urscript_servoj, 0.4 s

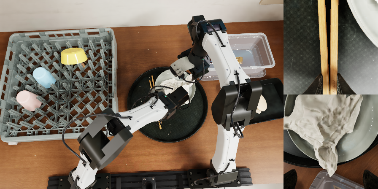R joints 7 126 119 -86 -5 -112, 408 -184 133, -7 8 -99, 88 48 -2, 73. L joints -53 120 81 -46 -11 -59, 268 -56 20, 20 3 -98, 11 -99 0, 16. Camera 24 18 881, 37 0 -93, -5 -100 -1
servoj([0.1198, 2.2070, 2.0727, -1.5023, -0.0865, -1.9555]) # right
rq_move(53) # right
servoj([-0.9300, 2.0950, 1.4168, -0.7946, -0.1950, -1.0296]) # left
rq_move(211) # left

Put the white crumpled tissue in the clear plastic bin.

servoj([0.1188, 2.1945, 2.0570, -1.4976, -0.0879, -1.9533]) # right
rq_move(50) # right
servoj([-0.8643, 1.8830, 1.4402, -1.0357, -0.1806, -0.9709]) # left
rq_move(243) # left
